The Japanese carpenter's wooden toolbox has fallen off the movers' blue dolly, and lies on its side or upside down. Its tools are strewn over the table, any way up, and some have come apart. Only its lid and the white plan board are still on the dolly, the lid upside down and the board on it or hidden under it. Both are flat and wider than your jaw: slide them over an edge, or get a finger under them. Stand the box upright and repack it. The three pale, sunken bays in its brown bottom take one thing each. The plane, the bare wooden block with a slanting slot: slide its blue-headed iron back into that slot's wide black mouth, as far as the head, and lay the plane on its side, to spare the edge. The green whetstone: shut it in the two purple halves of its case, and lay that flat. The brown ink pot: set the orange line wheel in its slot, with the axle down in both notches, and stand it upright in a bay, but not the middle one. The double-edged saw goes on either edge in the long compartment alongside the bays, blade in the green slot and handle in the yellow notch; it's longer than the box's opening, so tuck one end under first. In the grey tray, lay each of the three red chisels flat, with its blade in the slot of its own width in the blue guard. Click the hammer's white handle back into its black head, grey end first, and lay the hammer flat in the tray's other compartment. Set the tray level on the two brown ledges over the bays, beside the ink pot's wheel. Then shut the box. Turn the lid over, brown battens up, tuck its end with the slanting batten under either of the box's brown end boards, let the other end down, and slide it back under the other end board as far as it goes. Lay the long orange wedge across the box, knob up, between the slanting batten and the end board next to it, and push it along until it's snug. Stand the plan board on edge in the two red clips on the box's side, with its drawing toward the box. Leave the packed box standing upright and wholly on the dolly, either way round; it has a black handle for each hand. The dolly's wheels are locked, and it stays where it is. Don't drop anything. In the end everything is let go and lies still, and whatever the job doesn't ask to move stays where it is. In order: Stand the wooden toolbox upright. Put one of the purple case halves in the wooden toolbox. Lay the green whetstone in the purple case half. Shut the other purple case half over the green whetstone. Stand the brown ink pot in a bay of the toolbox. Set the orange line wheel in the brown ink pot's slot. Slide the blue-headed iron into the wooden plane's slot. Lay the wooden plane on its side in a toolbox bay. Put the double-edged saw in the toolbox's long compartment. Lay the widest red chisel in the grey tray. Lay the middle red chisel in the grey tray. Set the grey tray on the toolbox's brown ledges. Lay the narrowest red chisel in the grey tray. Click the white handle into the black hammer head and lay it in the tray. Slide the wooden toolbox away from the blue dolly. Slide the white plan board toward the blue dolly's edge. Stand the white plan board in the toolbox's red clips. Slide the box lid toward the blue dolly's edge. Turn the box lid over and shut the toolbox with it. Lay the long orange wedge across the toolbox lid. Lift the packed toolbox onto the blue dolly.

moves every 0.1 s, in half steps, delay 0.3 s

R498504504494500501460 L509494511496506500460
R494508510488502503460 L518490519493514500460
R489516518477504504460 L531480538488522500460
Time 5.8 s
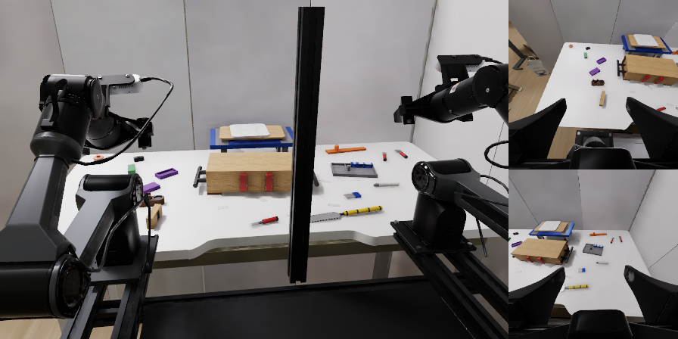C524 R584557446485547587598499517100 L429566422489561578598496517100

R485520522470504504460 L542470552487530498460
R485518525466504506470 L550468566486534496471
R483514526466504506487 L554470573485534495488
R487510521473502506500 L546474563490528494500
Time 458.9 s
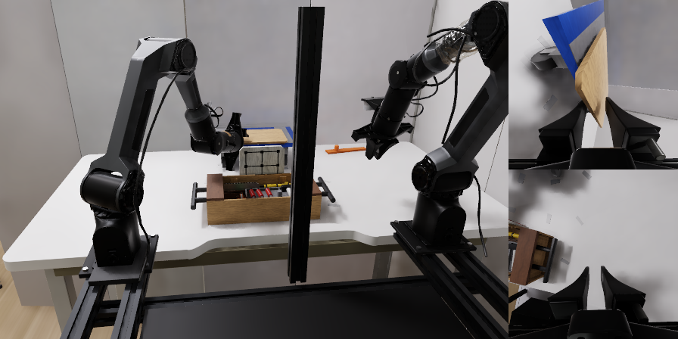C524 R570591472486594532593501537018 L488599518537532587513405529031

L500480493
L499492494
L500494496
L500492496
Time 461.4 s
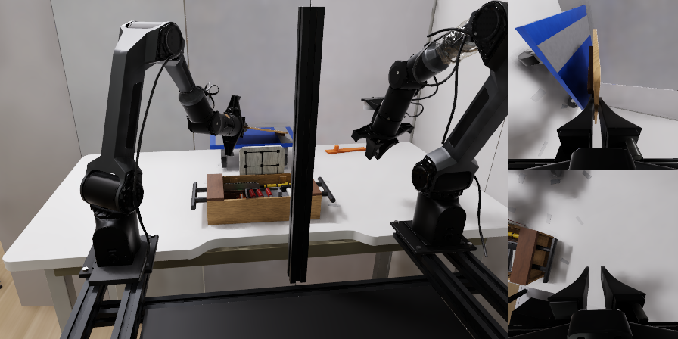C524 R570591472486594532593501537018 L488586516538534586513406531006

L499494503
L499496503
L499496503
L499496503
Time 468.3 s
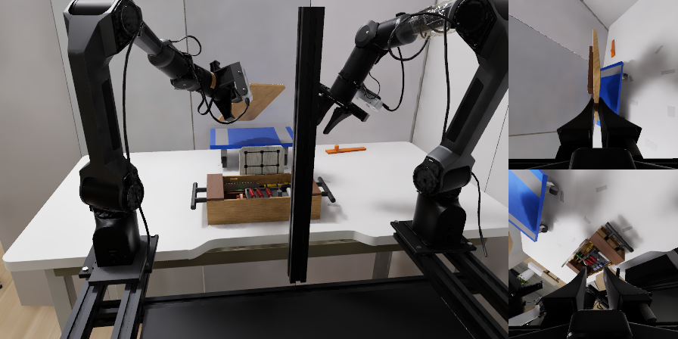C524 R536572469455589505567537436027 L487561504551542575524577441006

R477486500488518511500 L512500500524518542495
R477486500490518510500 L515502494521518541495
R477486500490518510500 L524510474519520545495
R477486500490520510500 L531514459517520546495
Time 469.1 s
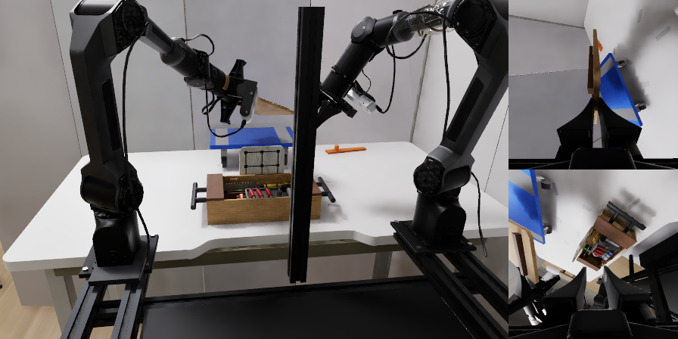C524 R529568467448585503549533419027 L495563501549547573472588462006

R475484505493520511500 L513502427520512546495
R477484504493520511500 L509496435521512541495
R482488506493516508500 L499494454518508531495
R485488506495514507500 L493492465518506527495
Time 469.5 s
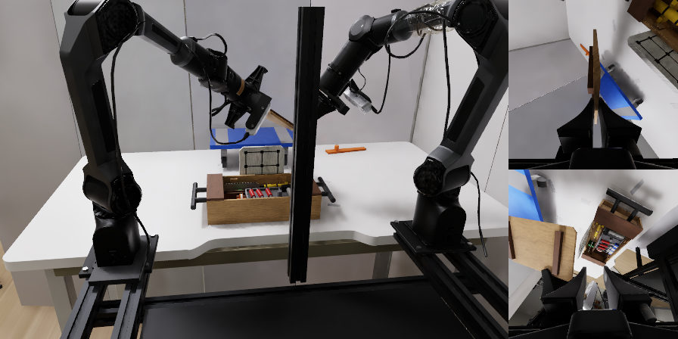C524 R526566467444583504539530413027 L502565488544553573447581474006

R487488505497512506500 L491492468517506525495
R487490505497510506500 L492490470516506523495
R489492504499510505500 L490490476514504520495
R491492505500506504500 L489494485511502515495
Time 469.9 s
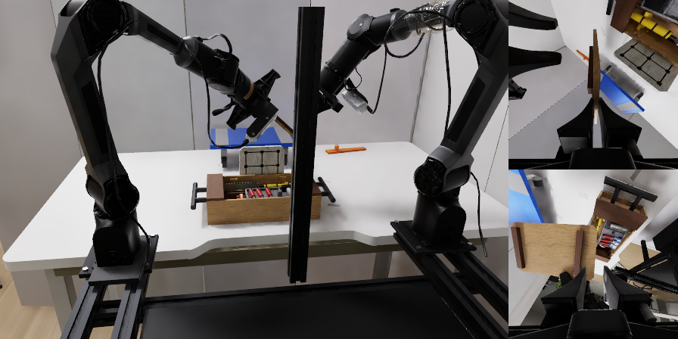C524 R523565466442581504531527409027 L505564479541553575433573485006

R492494507500506504500 L487494489510502513495
R492494507500506504500 L487494489510502513495
R492492507500508504500 L489492485512502514495
R491492505499508505500 L489492485512502514495
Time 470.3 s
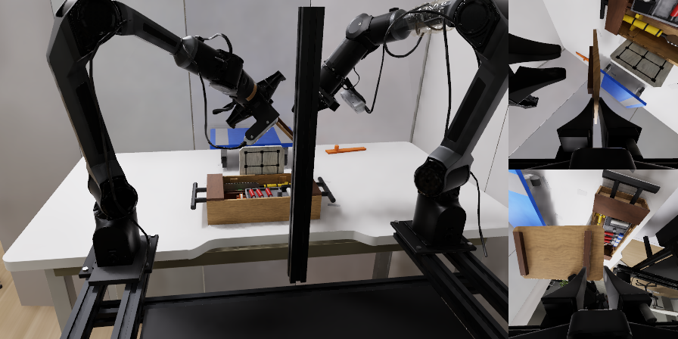C524 R522564466440580505527526407027 L506563475539552576427568491006

R491492505499506505500 L488490486512502514495
R494494506500504504500 L486492492508500509495
R496494505 L486494499507498508495
R497496506 L487498501506498506495
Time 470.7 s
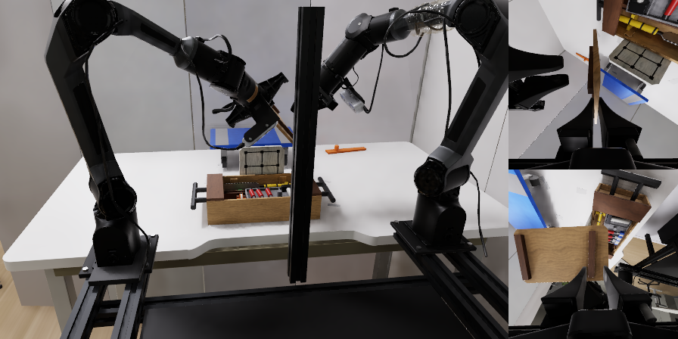C524 R521564466440579505525525406027 L506562472539550577424565496006

R497496506 L487498501503498505495
R497496506 L487498501
R499498505 L488498503
L488500503
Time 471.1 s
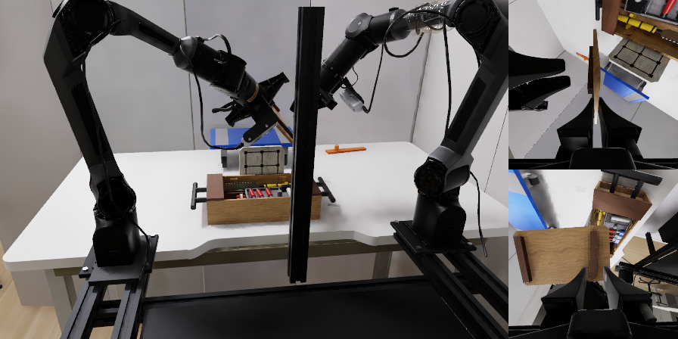C524 R520563466439579505524525406027 L506562472538550578423563497006

L491500501
L494500501
hold
hold
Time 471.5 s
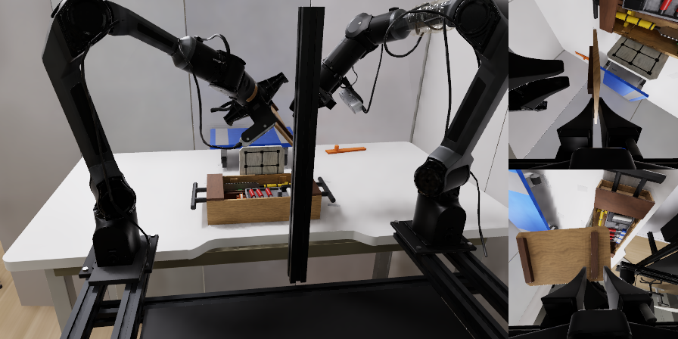C524 R520563467438578506523526406027 L505561472537549579422562498006

hold
R488516500
R479526500498502501500
R475534501
R485530497
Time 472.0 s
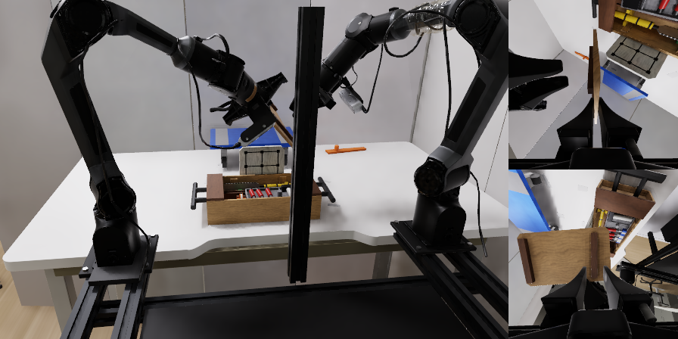C524 R520563467438578507523526406027 L505561472537549579421562498006

R488526495
R488524495
R488526495
R490526494
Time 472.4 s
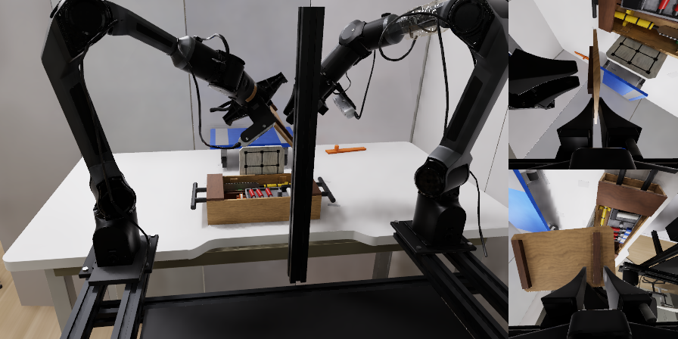C524 R516566468437578508521526406027 L505561472537549579421562498006

R492524493
R492522493
R493522495
R496518493
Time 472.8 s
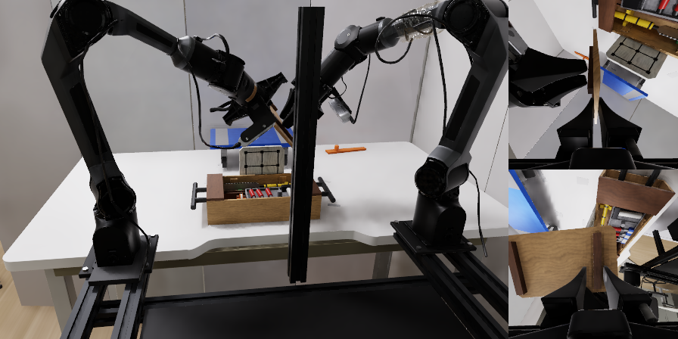C524 R514569468437578508520526406027 L505561472537549579421562498006

R499514494
R500512493
R502510492
R502510492
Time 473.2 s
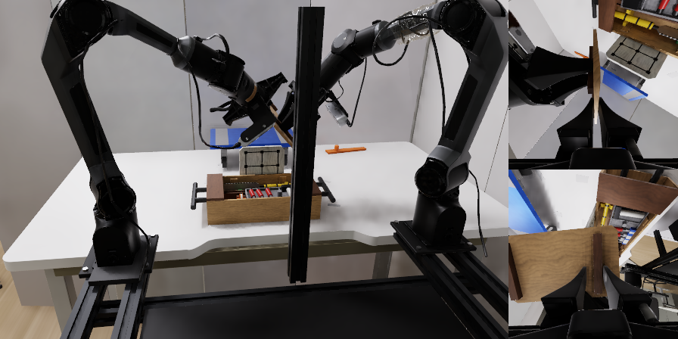C524 R513571469437578508520526406027 L505561472537549579421562498006

R502510492
R503508494
R501506495
R501504497
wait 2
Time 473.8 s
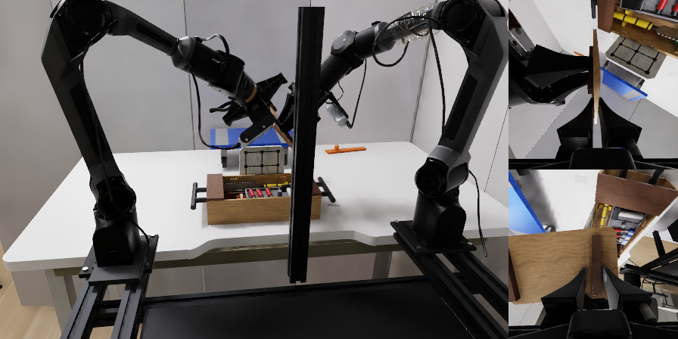C524 R513572468438578507521526406027 L504562472537550579421561498006

R499502498500502500472
R500502500500502500472
R500500500500502500486
R500498500500500500487 L503498501
R500500500500500500487
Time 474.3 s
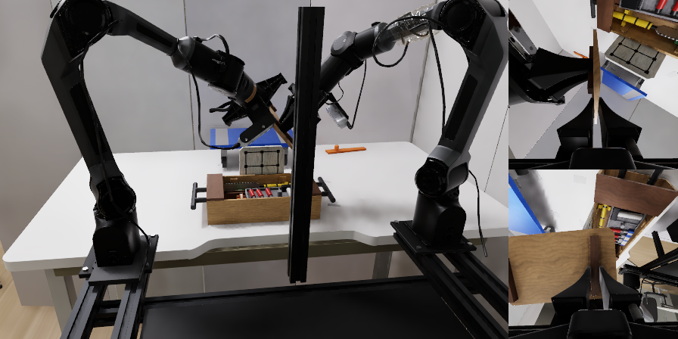C524 R513572468438578507521525406014 L504562472536550579421561498006

R501498502
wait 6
L502498499501500497514
L502498499501500497512
L502500499500500500508
L498508497
L498508497501502506500
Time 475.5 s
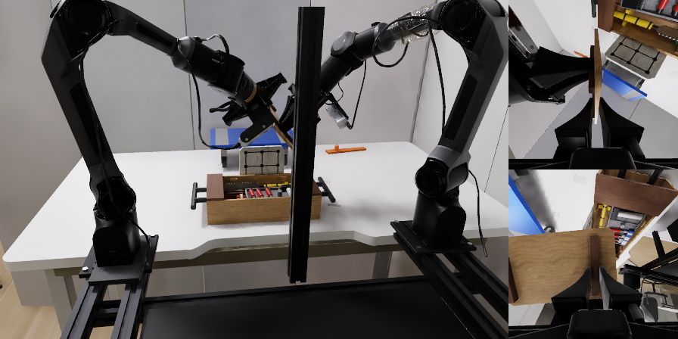C524 R513572468438578507521525406014 L504561472537549579422563497013

L499508498
L497508499
L497508499
L493500488
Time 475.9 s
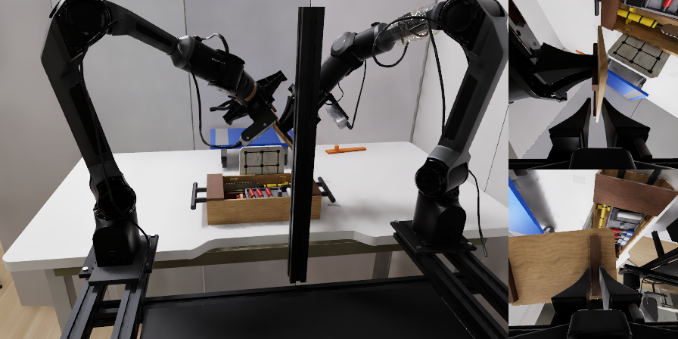C524 R513572467438578507521525406014 L505560472537548579423563498017

L490494478
L485490474
L484490477
L486492480
L487494485
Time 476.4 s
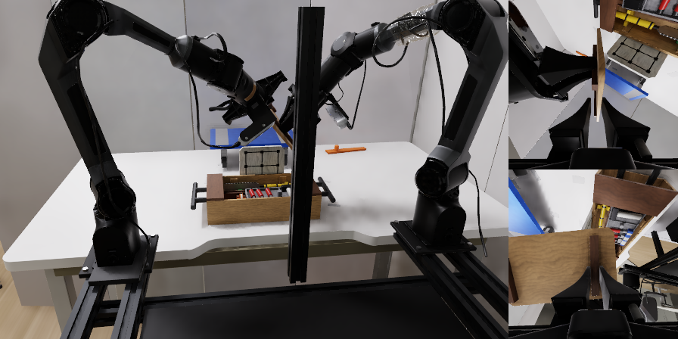C524 R513572467438578506522525406014 L504560470537549579422562499017

L487494485
L487494485
L485496486
L486500492
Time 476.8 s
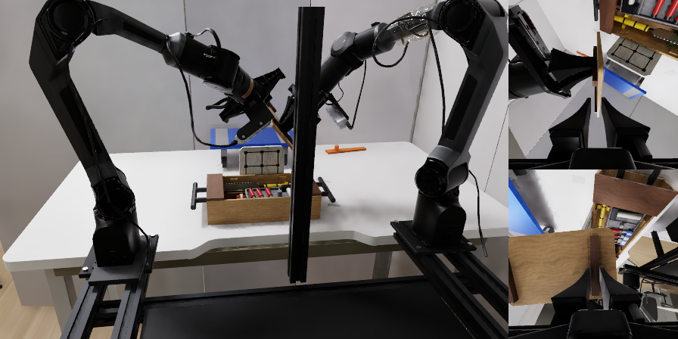C524 R513572467438578506522525406014 L503558467538548579422562500017

L489504497
L490506499
L490506499
L491506501
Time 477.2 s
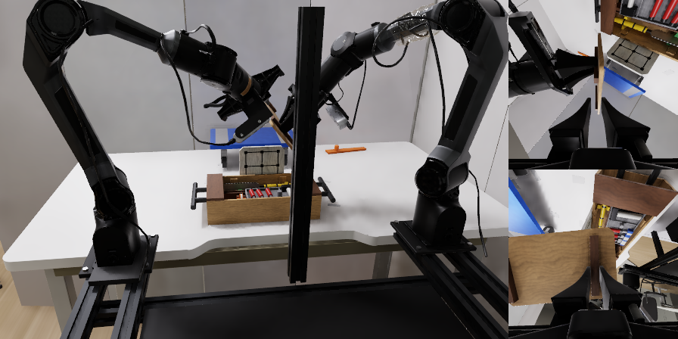C524 R513572467438578506522525406014 L502556465538548579422563500017

L491506501
L493504500
L496502500
hold
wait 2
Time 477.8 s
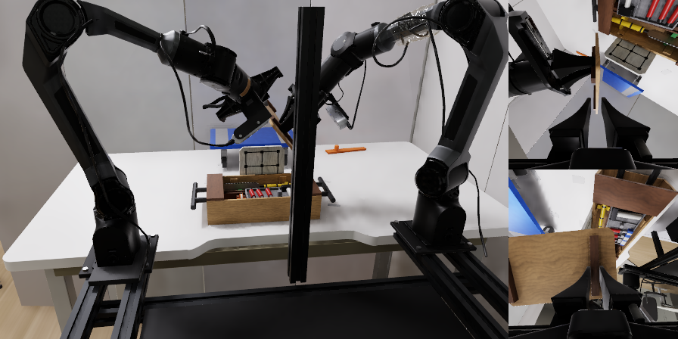C524 R513572467438578506522525406014 L501557465537549579422562498017

R499500498503498498490 L492502498497494495500
R501500497504494495490 L483506498495488491500
R500500496508490493490 L473512497491480484500
R500498493509486492490 L465516495489474481500
R500502488510480490490 L456520496486470476500
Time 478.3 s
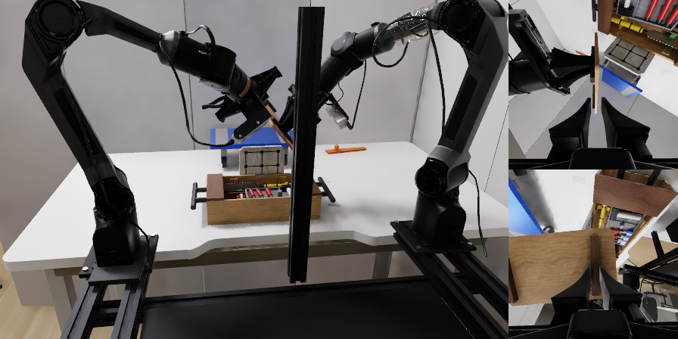C524 R513572467438579506522525406014 L501557465536549580422563497017

R501502486511476487490 L450522494485466474500
R502504483513474486490 L446522494484462472500
R502506483513474486490 L442522496484460472500
R502506483513474486490 L442522496483460471500
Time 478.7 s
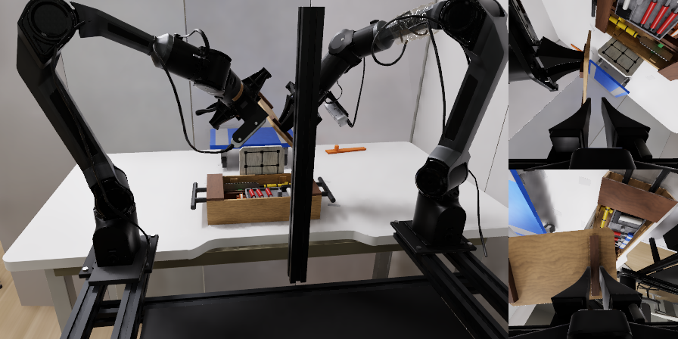C524 R513572467441580507529530409014 L495560464530550581430570482017

R501506486513474486490 L444524495485460470500
R501506486513476486490 L444524495486460471500
R503506485513476486490 L442524496486460471500
R503506485512476484490 L442522496484460472500
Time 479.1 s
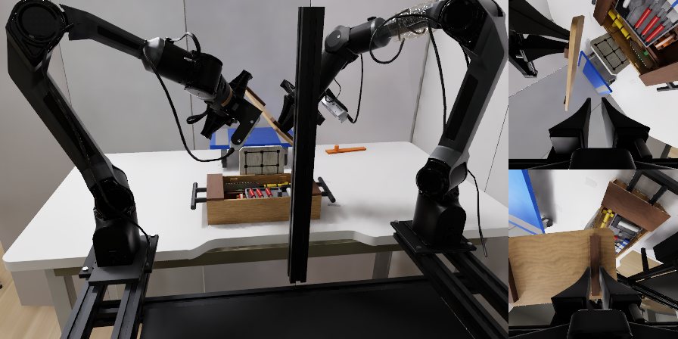C524 R513571465445583506543534417014 L486563463520554582447577463017

R504506486512474484490 L443524494484460472500
R502506487512474484490 L443524494484460472500
R504506486513474486490 L443524494486460471500
R504506486513476486490 L446524494486460471500
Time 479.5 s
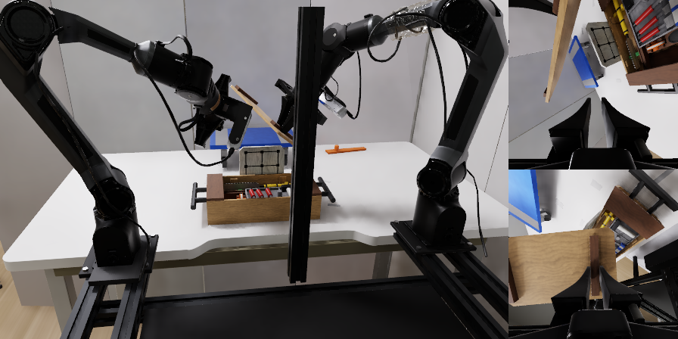C524 R513571464450586505555537425014 L477566462511558581469579447017

R504506486513476486490 L448524493486460471500
R502506487514476485490 L448524493483460471500
R503506489514474485490 L448524493485462470500
R503506489514474485490 L449524492485462470500
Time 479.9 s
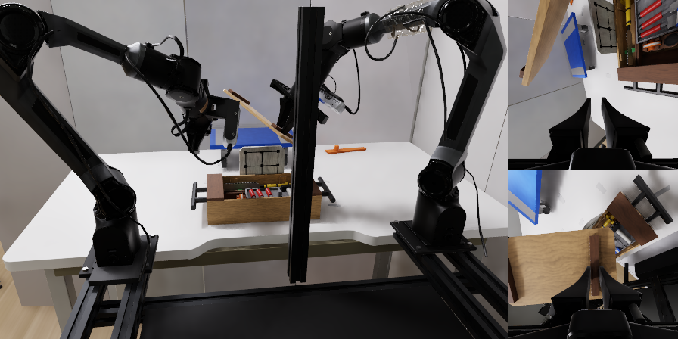C524 R513571462455589505567538436014 L467570461503563577494577437017

R505506488512476484490 L452524493486464471500
R505506488512476484490 L457522493486464469500
R505506488513476486490 L458522495486466469500
R503504489514476485490 L460522495486466469500
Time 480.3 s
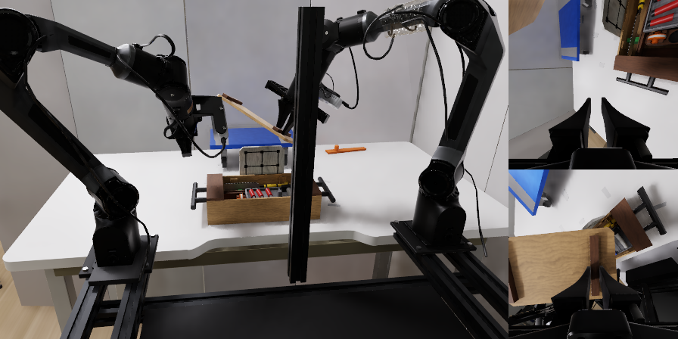C524 R512572461460591507577538449014 L456574460495570571521570432017

R504504491514476485490 L460522495487468470500
R504506491514476485490 L459520496489468469500
R504508491514476485490 L460520498489466469500
R504512491514476485490 L460520498489466469500
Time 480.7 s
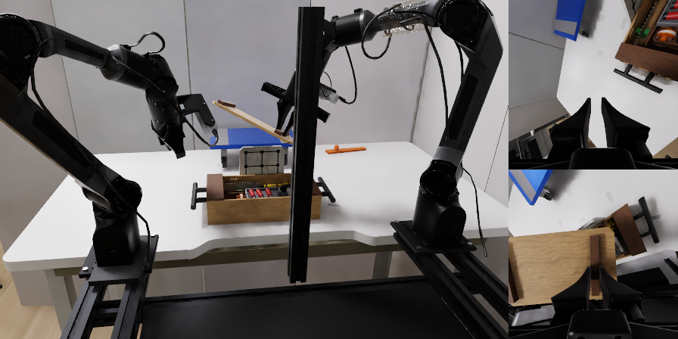C524 R512572459465593509585536462014 L447578458491577563547559434017

R504516491514476485490 L459518501490466471500
R504526491514476485490 L457518502492468470500
R504536491513476483490 L455518503493468472500
R506554490513476483490 L455520503491466473500
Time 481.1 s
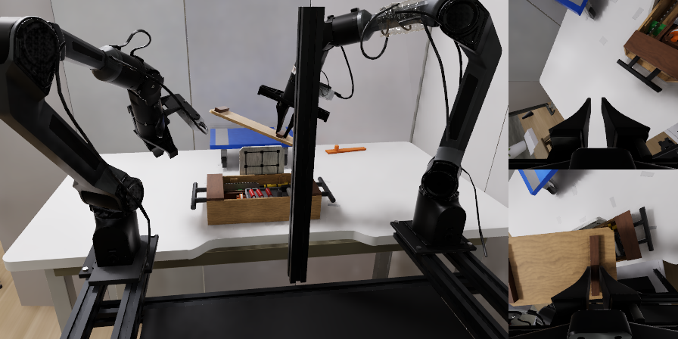C524 R512572457469594512591533476014 L438582456491584554569544442017

R504568491514476485490 L453520502489466474500
R503578494513478486490 L451520503488464472500
R504578495512480489490 L454518504489468474500
R503560498508486491490 L466512506493478481500
